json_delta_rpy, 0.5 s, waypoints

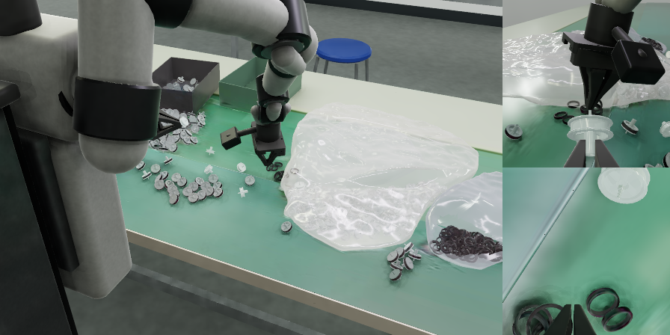R 502 -123 34, 20 8 -98, 82 53 21, 1. L 452 95 114, 24 -97 7, -97 -24 -1, 4. Camera -441 -506 692, 76 34 -55, 41 -91 0

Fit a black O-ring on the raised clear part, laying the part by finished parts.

{"right": {"position": {"x": 0.4, "y": -4.7, "z": 1.1}, "rotation": {"roll": -0.7, "pitch": 0.4, "yaw": -1.0}, "grip": 0.00}, "left": {"position": {"x": 0.0, "y": -0.1, "z": 0.0}, "rotation": {"roll": 0.1, "pitch": 0.0, "yaw": 0.0}, "grip": 0.00}}
